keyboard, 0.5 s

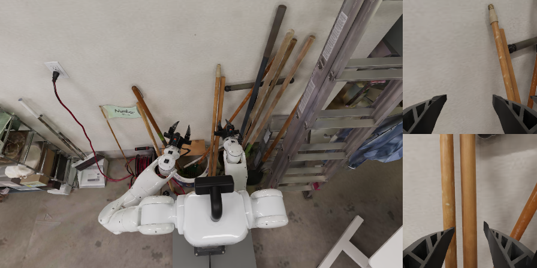R 121 1143 718, -17 22 96, 98 12 15, 39. L -110 1014 621, 28 11 95, 94 15 -30, 57. Camera 2003, -1 87 49, 100 1 0

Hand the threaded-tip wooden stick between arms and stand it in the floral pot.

R> a11 f18 s6 k2 e4 l1 x1 L> d8 r28 s4 e2 l1 x1
